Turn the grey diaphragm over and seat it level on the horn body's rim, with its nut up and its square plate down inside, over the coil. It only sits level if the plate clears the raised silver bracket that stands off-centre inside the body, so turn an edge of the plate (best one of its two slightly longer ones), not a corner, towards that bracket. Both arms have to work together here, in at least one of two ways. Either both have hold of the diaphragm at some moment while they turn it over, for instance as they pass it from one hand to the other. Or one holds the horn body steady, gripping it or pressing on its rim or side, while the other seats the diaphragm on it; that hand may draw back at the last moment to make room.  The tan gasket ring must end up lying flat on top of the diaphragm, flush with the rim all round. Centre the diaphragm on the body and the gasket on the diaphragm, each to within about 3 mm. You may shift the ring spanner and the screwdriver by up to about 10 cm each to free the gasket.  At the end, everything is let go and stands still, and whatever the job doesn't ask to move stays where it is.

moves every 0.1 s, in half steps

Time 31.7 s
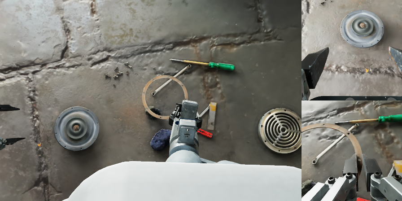C576 R526777319509566574599499489009e597690234 L412757298568571520527500404082e369619249

R438494502502464500492
R436498500502464500492
R436498500502462500492
R440498500500462500492e511492513
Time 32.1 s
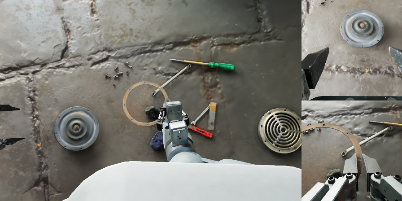C576 R511777319487566574598499518009e599688239 L412757298568571520527500404082e369619249

R440498502500464500492e509492513
R442498502502466500492
R440498504502464500492
R440502502500464500492
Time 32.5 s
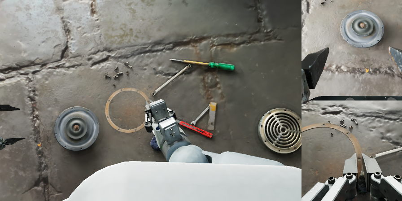C576 R497776318467565568590500543009e600687244 L412757298568571520527500404082e369619249

R442500504502464500492
R442500504502462500492
R438500502502462500492
R436498504502466500492e483498534
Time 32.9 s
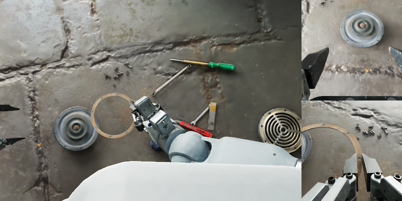C576 R483776318449565557575500567009e598685252 L412757298568571520527500404082e369619249

R434500502502466500492e475500533
R434502504502476500492
R438504508502484498492
R446504499500488498492
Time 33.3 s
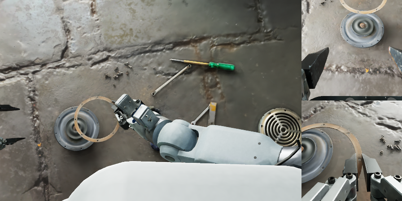C576 R469776317440564548562500578009e591686258 L412757298568571520527500404082e369619249

R454504502
R460506504
R460504500
R472506501e473512493
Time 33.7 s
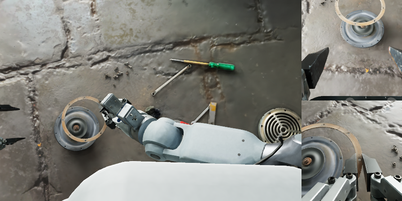C576 R460777318440564547561499579009e584688260 L412757298568571520527500404082e369619249

R480506500e479512490
R486506499
R486504499
R488504501
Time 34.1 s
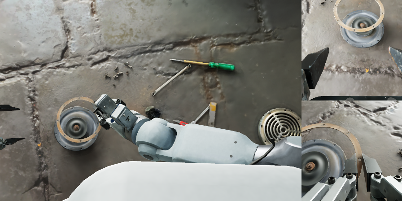C576 R456777317440564547561499579009e580689259 L412757298568571519527500404082e369619249

R488504499
R490504501
R488502499
R492502501
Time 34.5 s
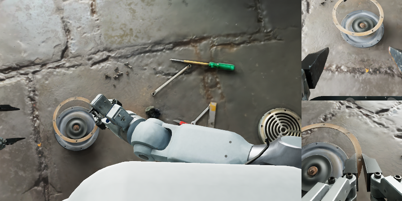C576 R453777317440564547561499579009e578690259 L412757298568571519527500404082e369619249

hold
R504504500
R504502500
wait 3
R501512494
R499524488500500502492
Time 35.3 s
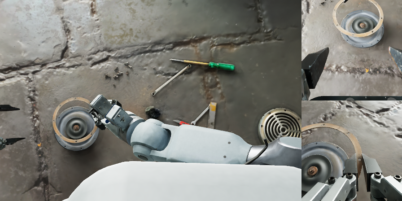C576 R453779317440564548562499579009e577690259 L412757298568571519527500404082e369619249

R498532484
R496530484
R497524488
R495518490
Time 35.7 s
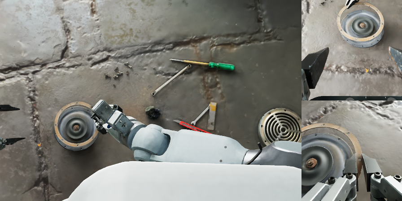C576 R454784315440564548562500579009e575691257 L412757298568571519527500404082e369619249

R495512492500498502492
R495510492
R497512494
R495514492
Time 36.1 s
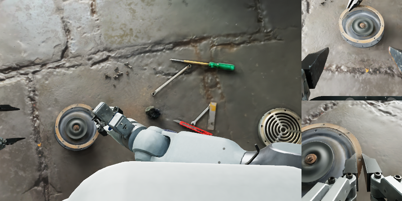C576 R453787314439563547561500579009e574692256 L412757298568571519527500404082e369619249

R495514492
R497510494
R496504496
R494500497
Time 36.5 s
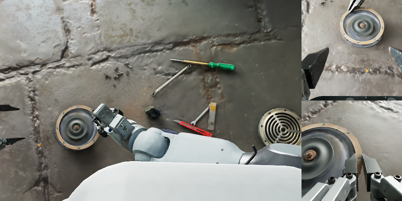C576 R453788313439564547561500579009e573692256 L412757298568571519527500404082e369619249

R494498497
R496498496
R496498498
hold
hold
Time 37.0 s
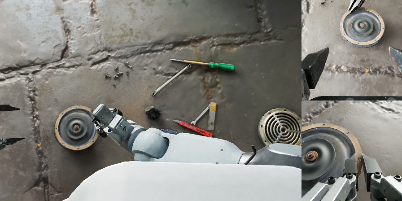C576 R453788313439563547561500579009e573692256 L412757298568571519527500404082e369619249

hold
hold
R498500498
hold
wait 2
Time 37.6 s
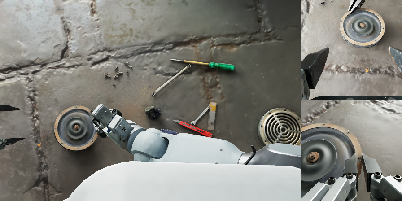C576 R452788313438563547561500579009e573692256 L412757298568571519527500404082e369619249

hold
hold
R500500500502500500514
R500500500502500500513
R500502498500500500510
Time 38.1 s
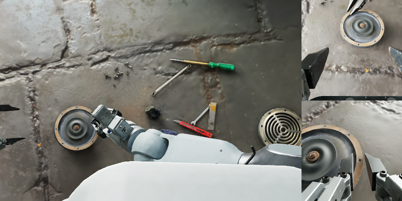C576 R452788313439563547561500579019e573692256 L412757298568571519527500404082e369619249

hold
hold
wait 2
R500490500500500500506
R500482500500500500506
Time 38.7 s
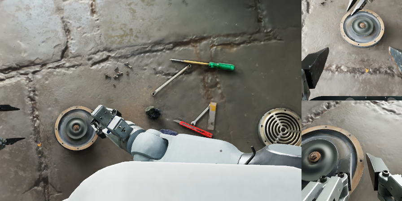C576 R452787312438563547561500579023e574692256 L412757298568571519527500404082e369619249

R510458499500500500529
R520438500500502500527
R526418502502502502527
R526408496502500504514
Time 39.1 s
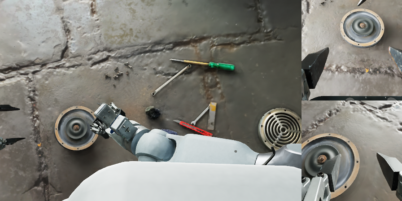C576 R457776311439564548561500579056e582690256 L412757298568571519527500404082e369619249

R522426496500498502507
R512446499
R504470504e513500489
R504490504e505504487
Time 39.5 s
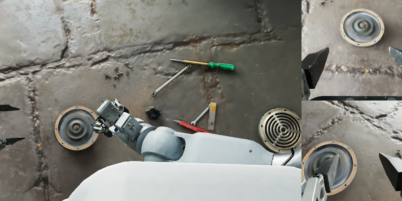C576 R459767310438563547561500579060e589688255 L412757298568571519527500404082e369619249

R504500502
R504500502
R504500502
R504500502
hold
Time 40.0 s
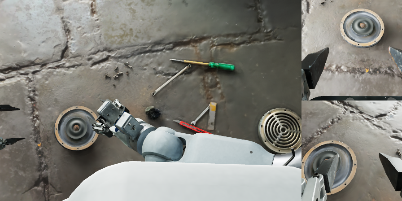C576 R459767310438563547561500579060e589688254 L412757298568571519527500404082e369619249

hold
hold
hold
hold
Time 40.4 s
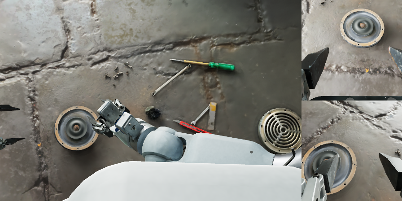C576 R459767310438563547561500579060e589688254 L412757298568571519527500404082e369619249

hold
hold
hold
hold
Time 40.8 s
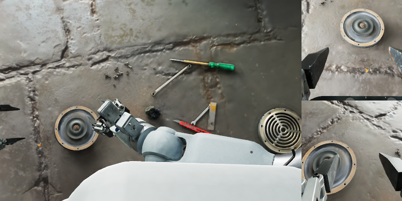C576 R459767310438563547561500579060e589688254 L412757298568571519527500404082e369619249

hold
hold
hold
hold
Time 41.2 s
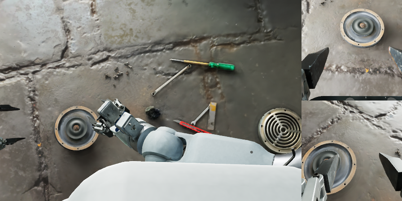C576 R459767310438563547561500579060e589688254 L412757298568571519527500404082e369619249

done
